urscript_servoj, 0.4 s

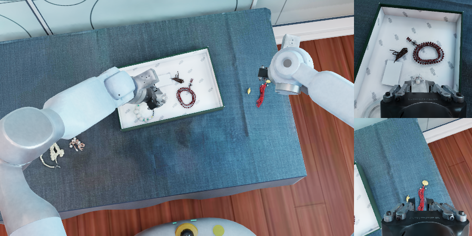R joints 11 35 -58 91 140 -25 63, 544 -311 128, 27 -7 -96, -34 -94 -3, 20. L joints -26 -74 104 -64 -77 14 20, 568 9 23, 16 -41 -90, -96 -26 -6, 30. Camera 133 25 1274, 28 -4 -96, -14 -99 0
servoj([0.1884, 0.6032, -1.0104, 1.5907, 2.4490, -0.4405, 1.0966]) # right
rq_move(205) # right
servoj([-0.4584, -1.2925, 1.8148, -1.1142, -1.3455, 0.2522, 0.3430]) # left
rq_move(182) # left

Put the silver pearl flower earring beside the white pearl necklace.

rq_move(206) # right
servoj([-0.4379, -1.3093, 1.8131, -1.0819, -1.3450, 0.2457, 0.3488]) # left
rq_move(180) # left
